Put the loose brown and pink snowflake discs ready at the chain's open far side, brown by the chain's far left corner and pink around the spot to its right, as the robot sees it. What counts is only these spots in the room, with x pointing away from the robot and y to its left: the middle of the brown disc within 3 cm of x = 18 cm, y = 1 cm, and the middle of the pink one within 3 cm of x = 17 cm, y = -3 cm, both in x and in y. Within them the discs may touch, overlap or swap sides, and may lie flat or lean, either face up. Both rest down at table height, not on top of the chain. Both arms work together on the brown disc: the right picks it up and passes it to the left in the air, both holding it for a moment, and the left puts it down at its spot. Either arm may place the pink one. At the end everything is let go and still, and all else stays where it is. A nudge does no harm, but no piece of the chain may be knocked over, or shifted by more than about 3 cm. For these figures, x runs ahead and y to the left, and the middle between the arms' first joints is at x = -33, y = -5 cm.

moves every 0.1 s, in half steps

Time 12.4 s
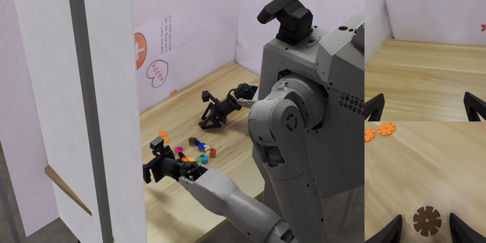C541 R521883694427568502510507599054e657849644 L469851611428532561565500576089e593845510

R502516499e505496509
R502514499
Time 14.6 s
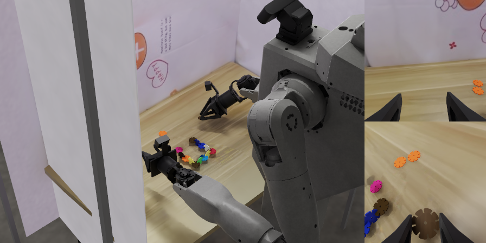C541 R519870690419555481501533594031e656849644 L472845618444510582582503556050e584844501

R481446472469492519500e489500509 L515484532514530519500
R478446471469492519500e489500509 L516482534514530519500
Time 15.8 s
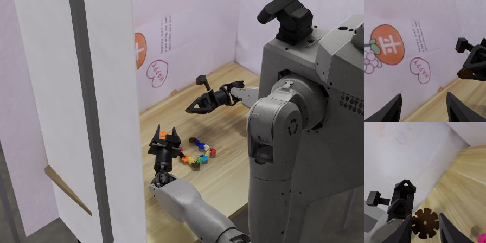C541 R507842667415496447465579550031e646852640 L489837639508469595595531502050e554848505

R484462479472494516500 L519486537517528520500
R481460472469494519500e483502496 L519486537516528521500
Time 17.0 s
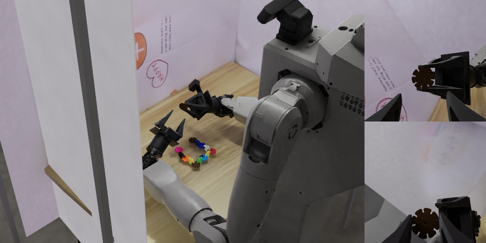C541 R502829657426456449444582511031e642852641 L498834651552460576579556476050e537850524

R499490498492498507500 L507490515508508503500
R500490513 L508494512505506503500
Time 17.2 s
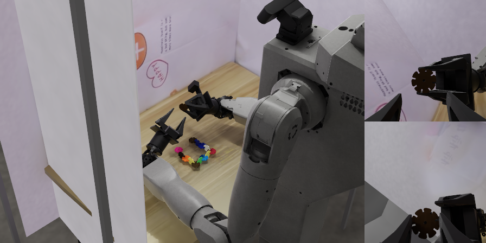C541 R502829657427454449443581510031e642851643 L500833652554459573578558475050e538851527

R500496506 L498496504
R500496503 L496498501e507502508
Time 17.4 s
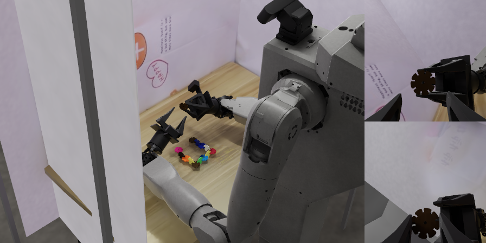C541 R502829658427454450442581510031e642851643 L500833653555459573577558475050e537851528

R500496503 Le508502506
R500496500
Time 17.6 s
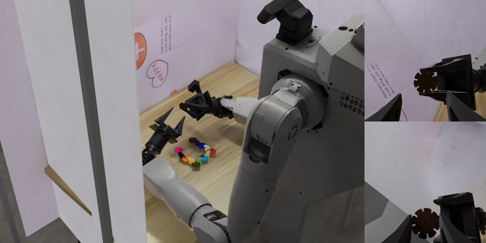C541 R502829658427454450442581510031e642851643 L499832652555459573577559475050e537851528

hold
hold
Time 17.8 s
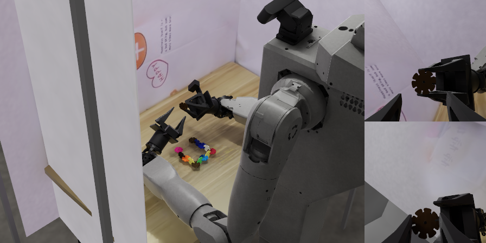C541 R502829658427454450442581510031e642851643 L499832652555459573577559475050e538851529

hold
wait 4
L508492509
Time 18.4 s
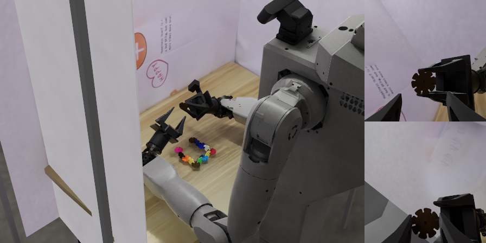C541 R502829658427454450442581510031e642851643 L499832653555459573577558475050e538851529

L514484519
L516484521
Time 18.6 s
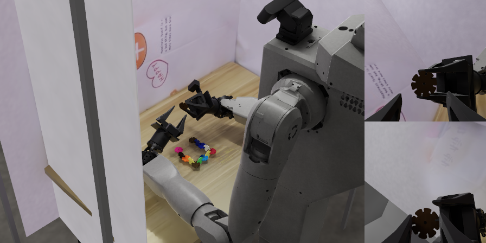C541 R502829658427454450442581510031e642851643 L500831654554459573578558475050e539851530

L514486517e534510534
L510490512e539510535
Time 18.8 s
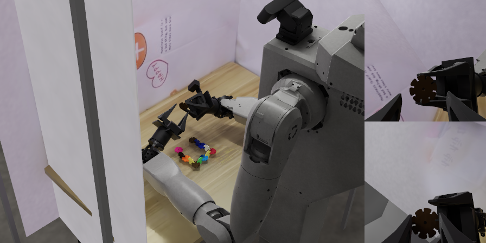C541 R502829658427454450442581510031e642851643 L501830656555459573577558475050e541852533

L510486515
L513494509
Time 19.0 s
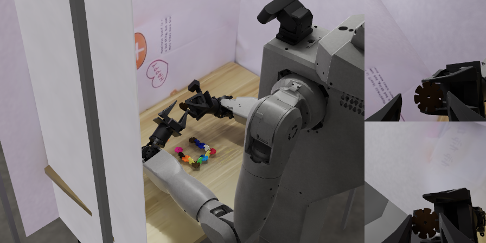C541 R502829658427454450442581510031e642851643 L502829658554458573578558476050e544853536

L510498505
L507498505e525504520
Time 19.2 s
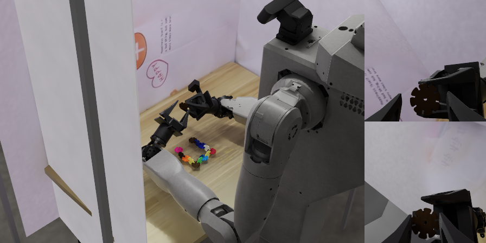C541 R502829658427454450442581510031e642851643 L503829658555459573577558475050e545853537

L504498505e524504519
L505496503
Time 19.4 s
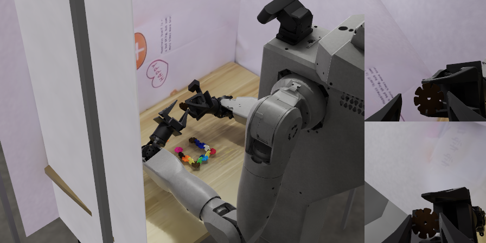C541 R502829658427454450442581510031e642851643 L503828658554458573577558476050e546853539

L508500503
hold
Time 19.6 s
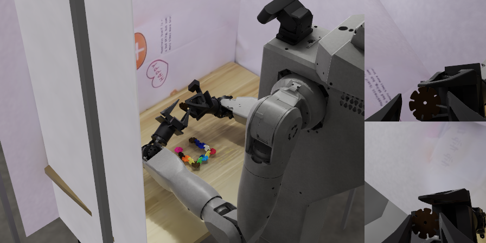C541 R502829658427454450442581510031e642851643 L504828659555458572578558475050e547853539

hold
hold
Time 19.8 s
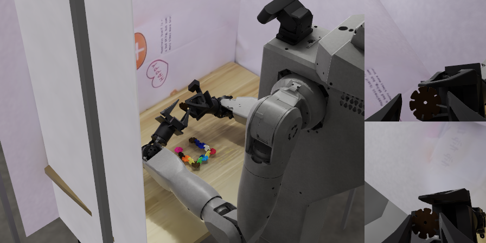C541 R502829658427454450442581510031e642851643 L504828659555458572578558475050e547853539

L500500497500500500476
L502500499500500500476
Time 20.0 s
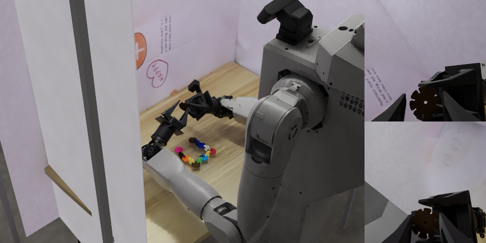C541 R502829658427454450442581510031e642851643 L504829659555458572577558475036e547853539

L500500500500500500486
hold
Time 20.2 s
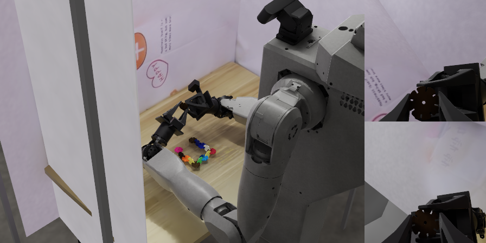C541 R502829658427454450442581510031e642851643 L504829659555458572577558475031e547853539

hold
hold
L499498498500500500506
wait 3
R500500503500500500530
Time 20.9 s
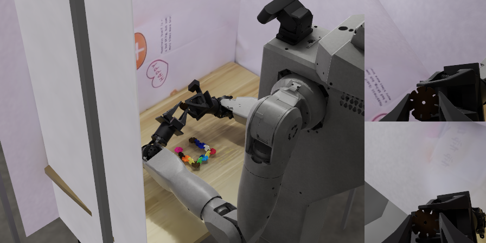C541 R502829658427454450442581510035e642851643 L504829659555458572577558475031e547853539

R501500504500500500530
R506502513500500500520 L492510494485494497500
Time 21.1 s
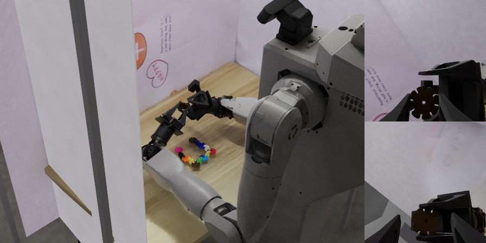C541 R502828658427453450442581510058e642851644 L503828659554459574578557475031e547853538

R511502522e518488540 L484518488470490496500e525502481
R513506531e522486550 L482528479465488496500e526502469
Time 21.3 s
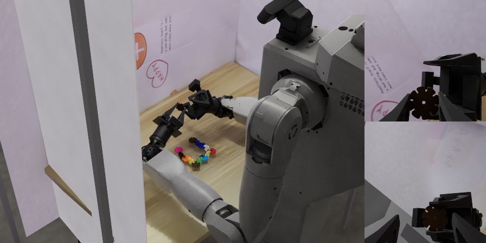C541 R503828659428452451441580508059e643851646 L500830657550467580580553472031e549853536

R516510539 L484532479465488496500
R513508536 L491536487465490496500
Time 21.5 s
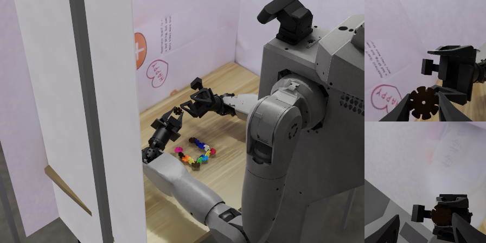C541 R505829664427453450442581510059e645849650 L499833656546477586582548469031e550853533

R508504522 L487538485465490496500
R505502509e511490528 L483540486465488496500
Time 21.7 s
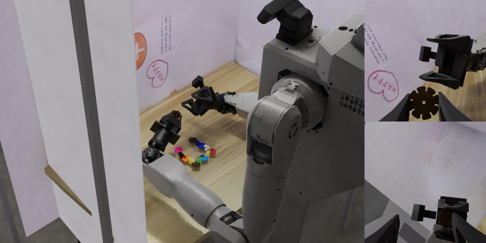C541 R506829665427453451442581510059e646849652 L497837655542487590584543467031e551853529

R502502506e512488529 L487542488463488497500
R502504506 L489546491463488497500
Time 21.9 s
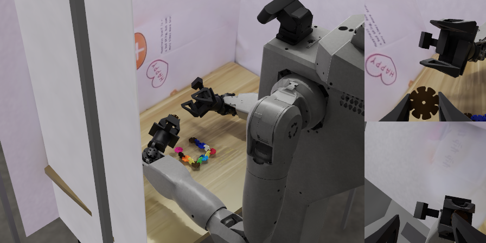C541 R506830664427453450442581509059e647848654 L495841654538499593586537466031e551853526

R502502511 L489548491465488496500
R498500504 L491552492465490496500
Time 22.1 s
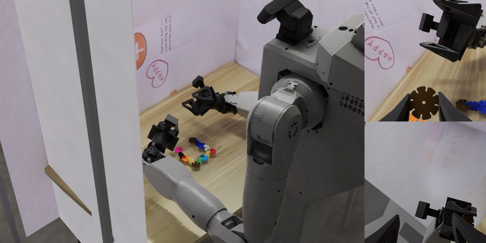C541 R506830666427453450442581510059e647848655 L493846653533510594588532465031e550853524

L492554494465490496500
Re506492519 L493556498465490496500
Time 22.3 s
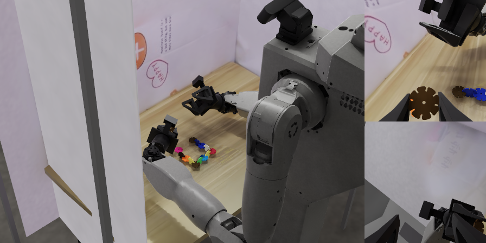C541 R506829666427453450442581510059e647847655 L492852652530521593590526465031e550852523

Re508492522 L493556498465488496500
L494556500465488496500
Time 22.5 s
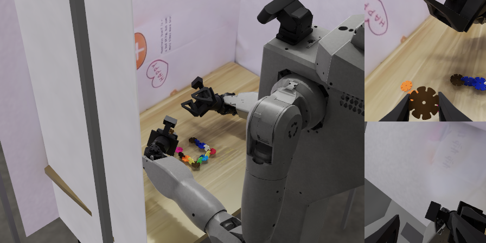C541 R506829665427452450441580509059e647847657 L491858652526533591592520467031e549852522

R502500509 L496556501465490496500
L497556503465490496500
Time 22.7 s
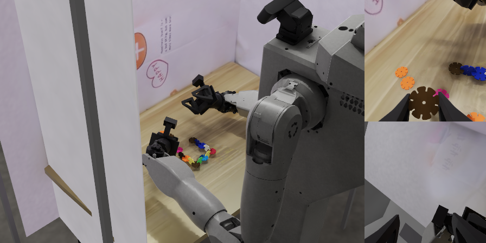C541 R506829666427453451441580510059e648847657 L491864652523543587594514468031e548852522

R500502494 L494554505466488498500
L494552505468488496500
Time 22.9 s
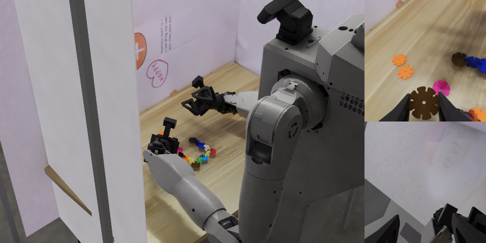C541 R506829666427453450441581509059e648847657 L490869652520553582595510471031e547852523

Re505494515 L500548506470490496500
Re506494516 L500534506479494497500e478498508
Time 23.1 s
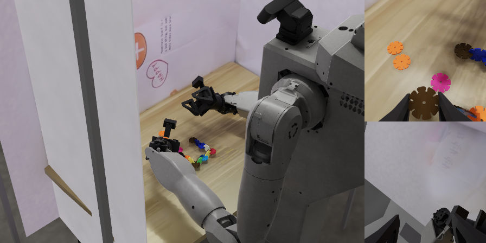C541 R506830665427453450442581509059e648846658 L491874652518561577596505473031e546852524

L498528507483496499500e478498506
R500498503 L495526504483496499500
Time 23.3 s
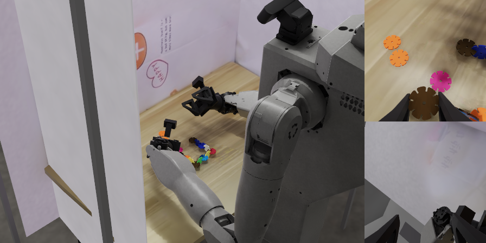C541 R506830666427453450442581510059e649846659 L491876653517565574597503474031e544852524

L497522503486496499500
L501516504489496499500
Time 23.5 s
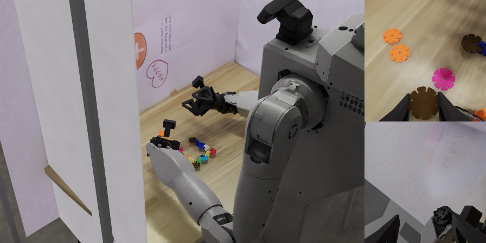C541 R506830666427453450442581510059e648846659 L490878653516568571597502476031e543852525

L500516503489496499500
L501516504490498498500
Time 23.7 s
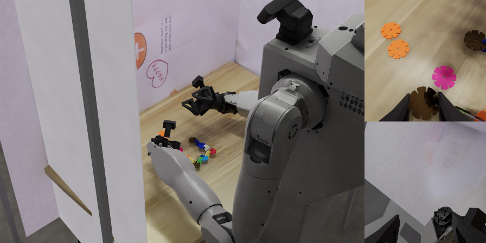C541 R506830666427453450442581510059e648846659 L490880653516571569597500477031e542852526

L501514504
L500514503
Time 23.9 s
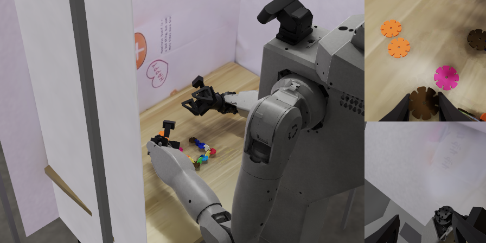C541 R506830666427453450442581510059e648846659 L490881653515572568598500478031e541851526

L501512502
Re502496509 L504506502
